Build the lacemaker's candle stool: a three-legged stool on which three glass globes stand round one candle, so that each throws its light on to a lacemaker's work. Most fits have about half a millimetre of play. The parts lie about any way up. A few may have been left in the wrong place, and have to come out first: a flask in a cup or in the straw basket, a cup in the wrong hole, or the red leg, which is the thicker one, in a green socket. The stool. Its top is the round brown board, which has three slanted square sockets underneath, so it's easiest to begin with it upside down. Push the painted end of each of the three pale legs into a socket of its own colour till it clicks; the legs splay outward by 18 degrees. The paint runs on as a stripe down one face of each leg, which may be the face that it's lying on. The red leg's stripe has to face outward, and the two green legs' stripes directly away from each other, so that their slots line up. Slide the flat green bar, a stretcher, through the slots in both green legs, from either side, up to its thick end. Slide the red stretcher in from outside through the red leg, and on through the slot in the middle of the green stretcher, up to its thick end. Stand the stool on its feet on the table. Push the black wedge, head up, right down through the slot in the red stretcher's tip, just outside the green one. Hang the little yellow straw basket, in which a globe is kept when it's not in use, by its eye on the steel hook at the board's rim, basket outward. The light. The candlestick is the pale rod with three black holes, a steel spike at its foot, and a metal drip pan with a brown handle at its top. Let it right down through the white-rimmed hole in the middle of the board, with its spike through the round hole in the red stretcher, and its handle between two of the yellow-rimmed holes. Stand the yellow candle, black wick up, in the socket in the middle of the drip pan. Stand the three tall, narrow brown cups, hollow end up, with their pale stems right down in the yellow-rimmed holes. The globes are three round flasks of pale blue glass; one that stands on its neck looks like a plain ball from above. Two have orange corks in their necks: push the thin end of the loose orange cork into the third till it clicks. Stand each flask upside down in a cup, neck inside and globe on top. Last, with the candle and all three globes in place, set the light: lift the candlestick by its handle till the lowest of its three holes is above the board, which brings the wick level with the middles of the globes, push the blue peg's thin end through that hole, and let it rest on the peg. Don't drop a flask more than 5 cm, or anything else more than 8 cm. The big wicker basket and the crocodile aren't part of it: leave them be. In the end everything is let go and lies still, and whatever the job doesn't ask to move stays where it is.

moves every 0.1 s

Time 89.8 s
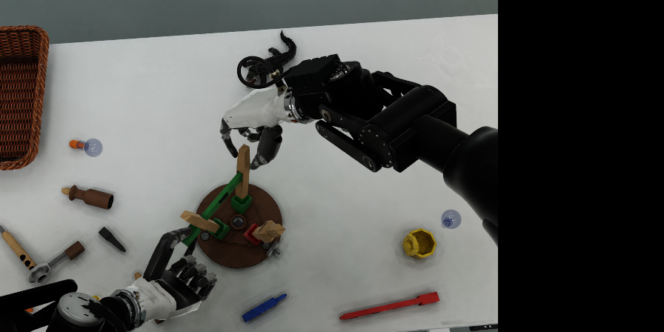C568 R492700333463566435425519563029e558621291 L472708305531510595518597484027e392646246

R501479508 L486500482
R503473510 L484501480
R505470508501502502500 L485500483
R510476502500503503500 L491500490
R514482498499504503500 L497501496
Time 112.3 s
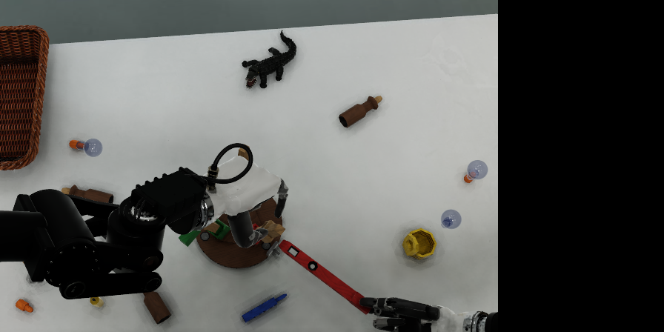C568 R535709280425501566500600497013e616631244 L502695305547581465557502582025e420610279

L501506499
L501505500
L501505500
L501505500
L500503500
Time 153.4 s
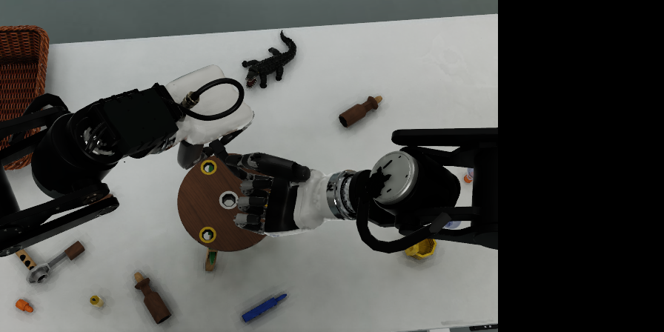C568 R488663317432496573496600502005e587608284 L485662321509599489578500562013e404604271

L500499499500500500520
Re496492501 L499499499500500500516
Re496490501 L498498499500500500508
R499497501 L498497499
L499488498
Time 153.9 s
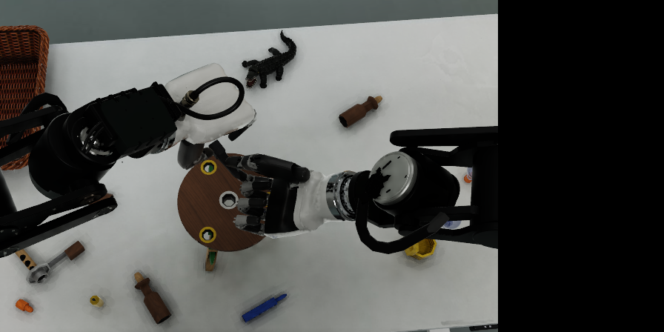C568 R487664316432496573496600502005e586606284 L486659321510599489578499562027e404604271

R500499501502499501499 L500481496499499501500
R500500501509494504499 L499477496496493497500
R502501502514490506499 L497478497492488493500
R504503503519487507499 L493487499487481490500
R504503504523485509499 L490493501484476487500
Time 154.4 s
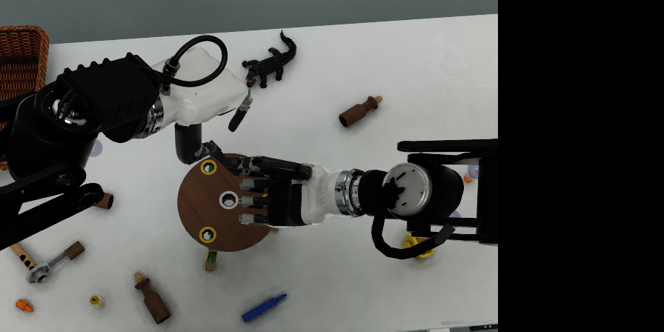C568 R487663316421471554483595526005e588609283 L486648318528593478563500578027e402601269

R504504504518488507499 L489499501483474486500
R504504504512492505499 L489501501482474485500
R502502502506496503499 L490502500482475485500
R502503501 L489503501482474485500e490491489
L490504499482474485500e490487488
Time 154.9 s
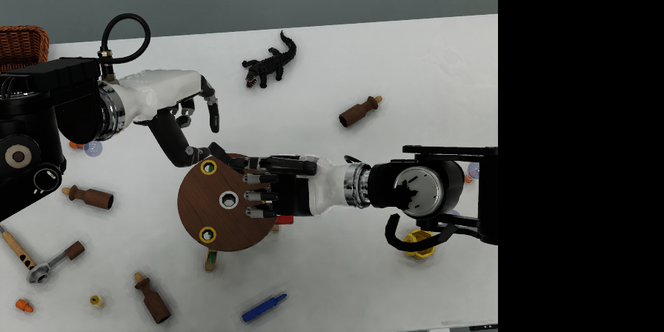C568 R488664317418459541474589537005e588613283 L483648318566569472522518596027e397602265

L490497502484474485500
L490503500483475485500
L490504501483475485500
L491505500483475485500
L491507499483475485500
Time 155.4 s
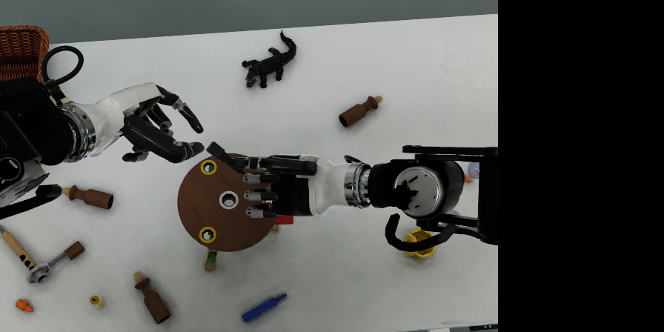C568 R488664317418459541474589538005e588613283 L479649318592538493487547587027e393599260

L491510498482475485500
L491513498481475484500e494501493
L491515497481475484500e495500493
L492508500484476485500
L493513498483476485500
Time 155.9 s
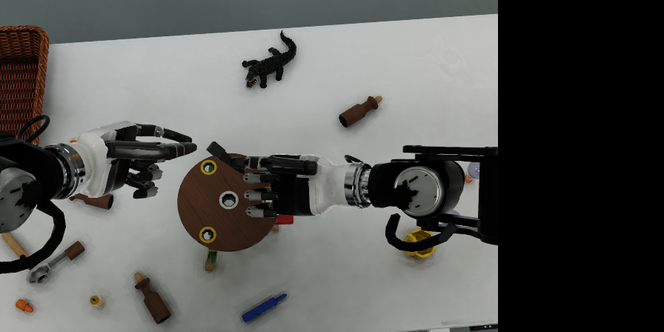C568 R488664317418459541474589538005e588613283 L476653318594512531472578556027e390602257

L492518497482476485500
L494518496485482488500e497506497
L495516496489487492500e499499498
L498502500496494497500
hold
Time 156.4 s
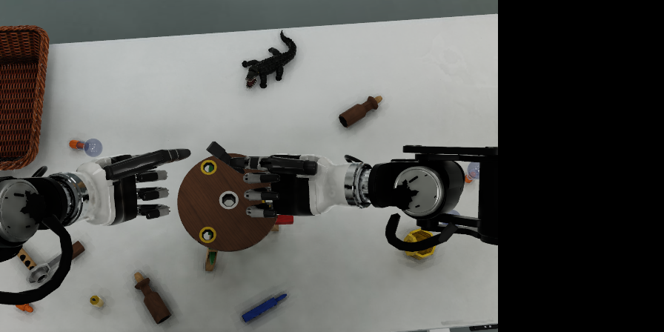C568 R488664317418459541474589538005e588613283 L474658317585505552475591532027e389605256

hold
hold
hold
hold
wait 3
L504501501501500499500
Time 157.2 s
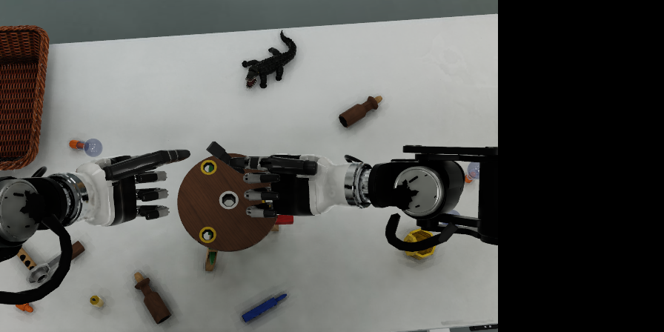C568 R488664317418459541474589538005e588613283 L474659318585505552475591532027e389605257

L508502502
L511502501501501500500
L507501500e506491506
L507501501e507488506
L509495504
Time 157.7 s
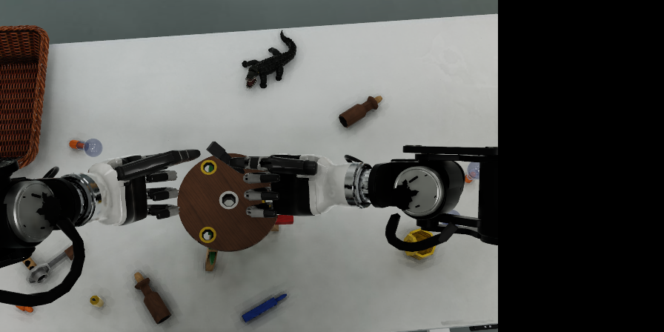C568 R488664317418459541474589538005e588613283 L477660318585505552475591533027e391603259

L509498502
L507501501
L506501501e508489506
L506501501e508485505
L508493503503501499500
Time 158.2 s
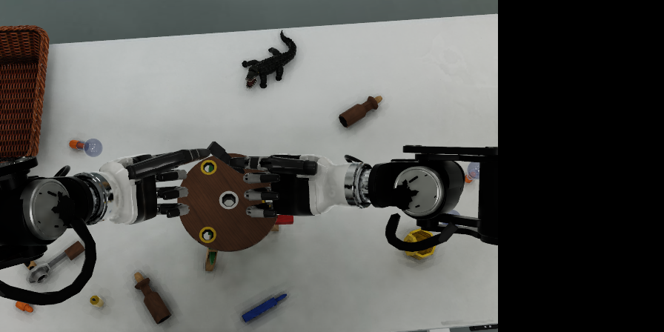C568 R488664317418459541474589538005e588613283 L480660319585504552475591533027e394600262

L506497501
L505501500
L505502500e509487505
L505501500e510484505
L508492503
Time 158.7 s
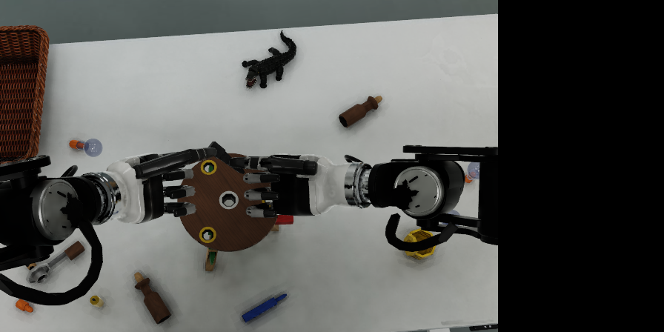C568 R488664317418459541474589538005e588613283 L482661319586504552476591534027e397597264

L506498501
L505501501
L504501501e509489504
L503501501500500500483e510486503
L506495502502501500483
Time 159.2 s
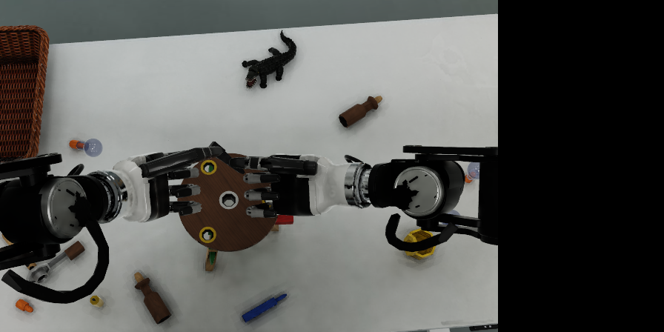C568 R488664317418459541474589538005e588613283 L484661320585504552476591534020e400593265

L503499501501501500489
L502501501500500500495
L502500500500500500490e506493502
L502500500500501500492e505493501
L502498500501501501492
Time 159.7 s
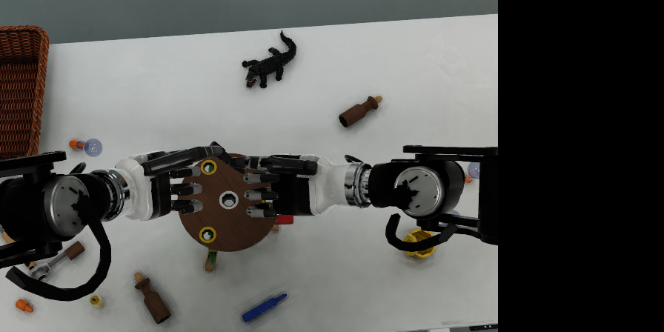C568 R488664317419459541474589538005e588613283 L484661320586504552475591534011e402592266

L501499500501500500492
L501499499
hold
hold
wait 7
R500500500500500500515
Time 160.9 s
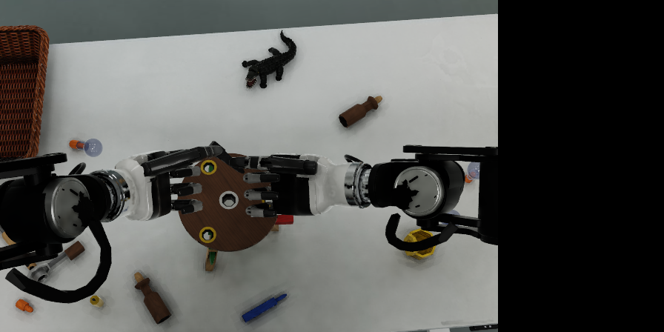C568 R488664317419459541474589538005e588613283 L484661320585504552475591534011e402591266

R500500500500500500515
R501500500500500500517
R502499500500500500513 Le506491501
R504499500500500500507 Le507490501
R505499500 L501498502
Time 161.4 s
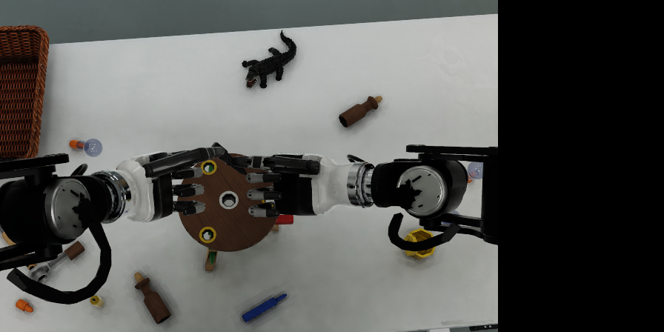C568 R489664317419459541474589538020e589613283 L485661319586503551476591534011e403590266

R513502501 L497501501501501501492
R522505502 L493503500502501502492
R524505503 L479511494510504504492
R521504504 L468518488517509506492
R512502503 L460527485521511508492
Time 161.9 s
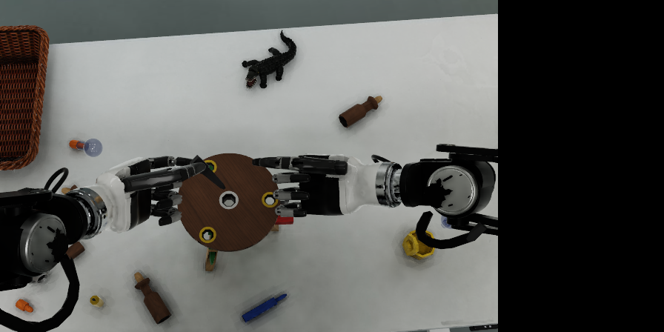C568 R498666318418459541474589538020e594612280 L477665316591500540476580555011e399592263

R504501502 L456531486526513510492
R500499500 L461537488526513512492
R500499499 L467540493526512514492
L476546498525513518492
L484549500523513521492
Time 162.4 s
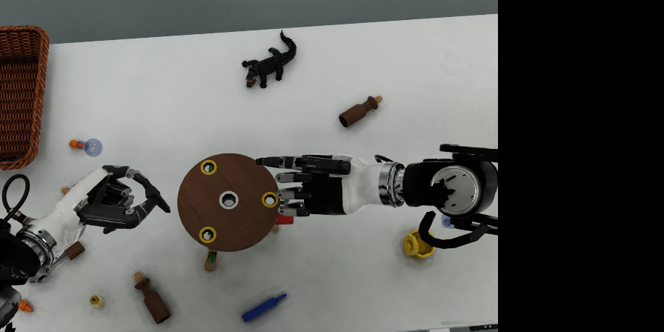C568 R498666318418459541474589537020e594612279 L461683313598511517480535591011e395605264

L495550503521515522492e506541510
L502552505519516523492e509541509
L498547505512510519492
L505533504508508514492
L504516503505505508492
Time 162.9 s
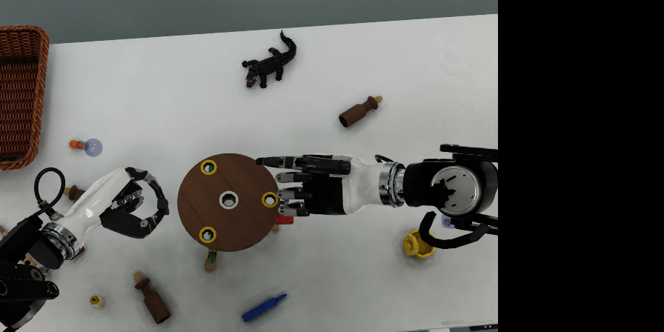C568 R498666318418459541474589538020e594612279 L463702315592538502495506600011e401619269

L501506500501502503492e499505498
L497503501e495503496
L494504500
L495503500
L496502501
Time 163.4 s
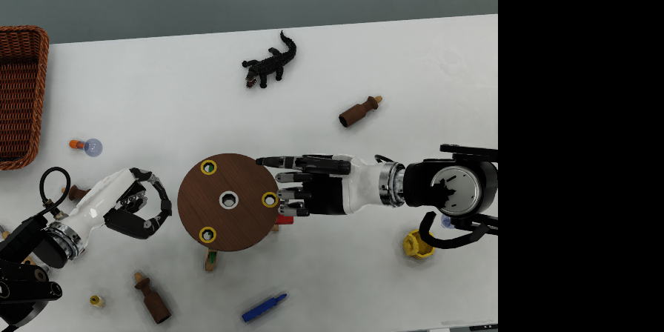C568 R498666318418459541474589538020e594612279 L463703315592539502496505600011e401620269

L496502501
L497502500
L497502500
L497502501
L497502501
L497502501
L497502501
L497502501
L497502500
L498501500
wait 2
L504501499500500495492
L510501499500500489492
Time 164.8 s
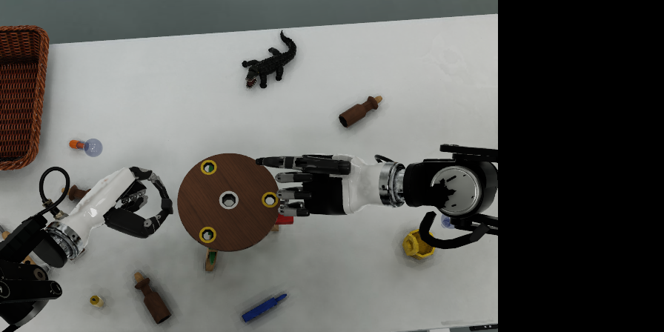C568 R498666318418459541474589538020e594612279 L464702316594535502497505600011e401622268

L512505497499499489492
L513506496498499491492e494524488
L512504496498500493492e492521487
L505508495498499498492
L510505497
